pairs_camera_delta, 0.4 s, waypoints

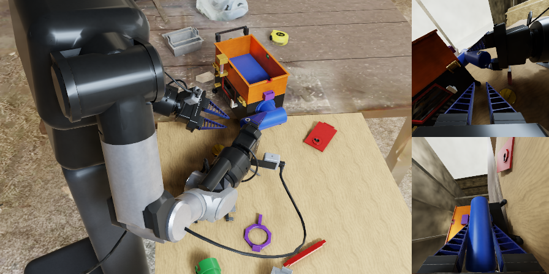R 163 -47 1149, 58 -63 52, -6 61 79, 48. L 56 -44 1172, 94 32 9, -27 90 -33, 28. Camera 895, 0 -69 -73

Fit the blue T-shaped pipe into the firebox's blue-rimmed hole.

R: position x=+0 y=-3 z=-2 rotation rx=-2.2 ry=-5.2 rz=+5.0 grip=-46 | L: position x=+0 y=+0 z=+0 rotation rx=+0.0 ry=+0.0 rz=+0.0 grip=-1
